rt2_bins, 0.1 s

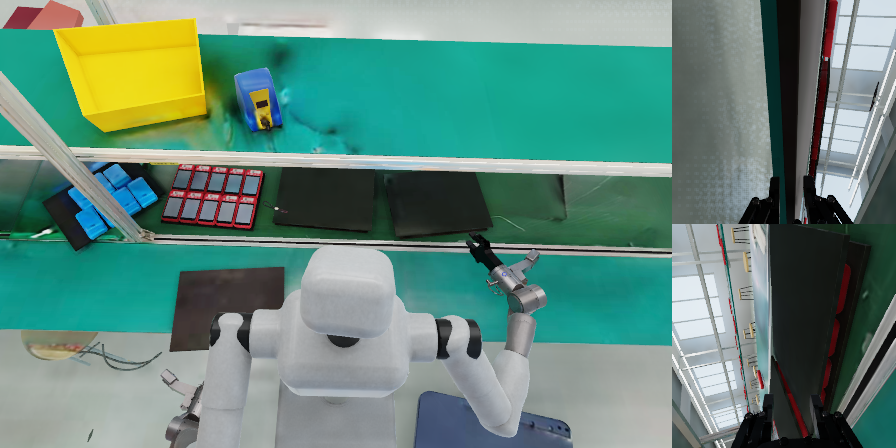R 385 -421 111, 87 39 -30, -31 -4 -95, 33. L 53 341 0, 95 -24 -22, 23 2 97, 21. Camera -185 22 1263, 47 0 -88, 3 -100 1

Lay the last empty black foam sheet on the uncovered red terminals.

0 128 128 128 128 128 128 129 128 128 128 128 128 128 255
